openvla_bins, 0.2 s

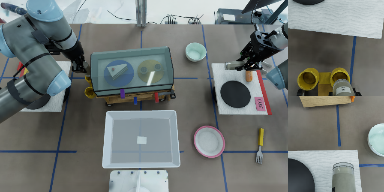R 452 -147 746, -27 33 91, 3 -94 35, 40. L -271 -131 709, 0 35 94, -10 -93 35, 40. Camera 811, 0 -35 -94

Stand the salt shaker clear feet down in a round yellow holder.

126 128 126 127 147 120 1 128 128 128 128 128 128 1
